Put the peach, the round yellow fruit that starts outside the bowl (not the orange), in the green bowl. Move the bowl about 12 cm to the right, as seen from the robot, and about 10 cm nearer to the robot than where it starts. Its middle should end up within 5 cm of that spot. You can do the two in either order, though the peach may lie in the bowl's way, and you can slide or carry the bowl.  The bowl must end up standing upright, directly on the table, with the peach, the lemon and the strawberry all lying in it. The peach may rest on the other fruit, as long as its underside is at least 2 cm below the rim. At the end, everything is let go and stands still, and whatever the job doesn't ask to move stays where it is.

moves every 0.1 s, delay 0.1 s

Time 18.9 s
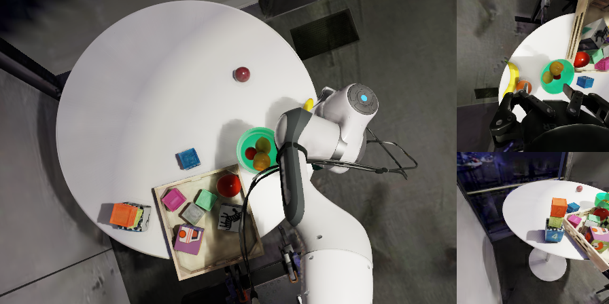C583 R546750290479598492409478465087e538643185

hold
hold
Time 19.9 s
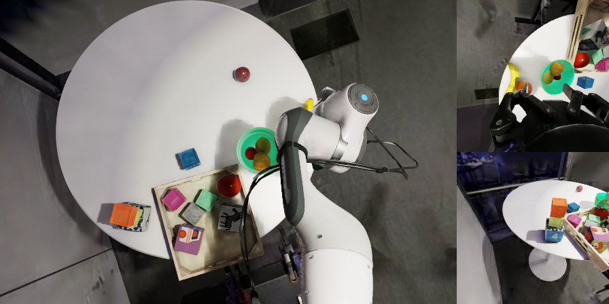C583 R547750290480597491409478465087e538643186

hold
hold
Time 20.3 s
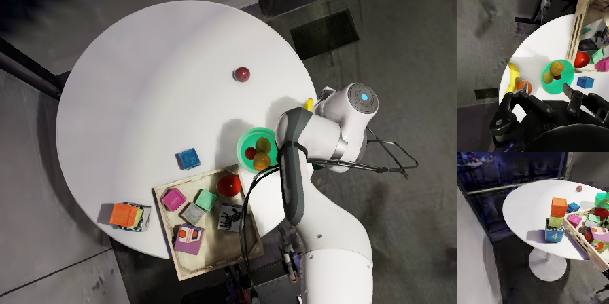C583 R547750290480598491409478465087e538643186

hold
hold
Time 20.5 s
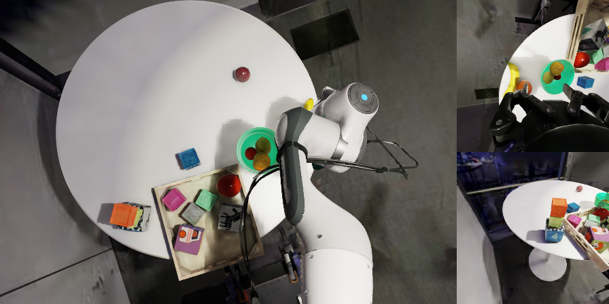C583 R547750290480598491409478465087e538643186

hold
hold
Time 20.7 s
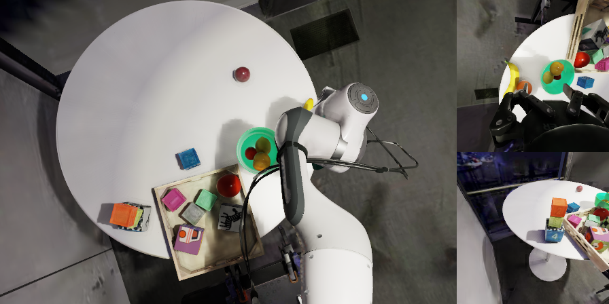C583 R547750290480598491409478465087e538643186

hold
hold
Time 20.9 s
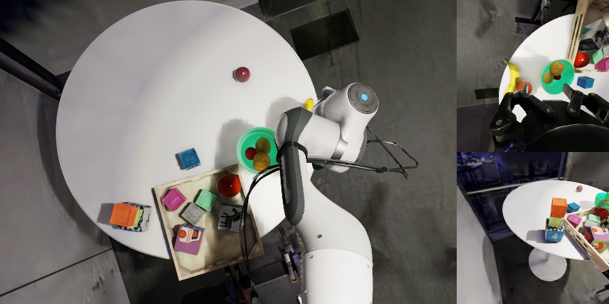C583 R547750290480598491409478465087e538643186

done
